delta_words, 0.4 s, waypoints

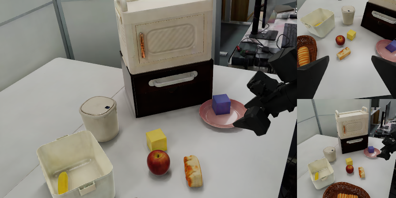R 213 511 669, -64 65 42, 54 0 84, 86. Camera 797, -4 55 83, 100 8 0

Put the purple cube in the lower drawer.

R left 32 down 20 away 127 tipnear 1 cw 16
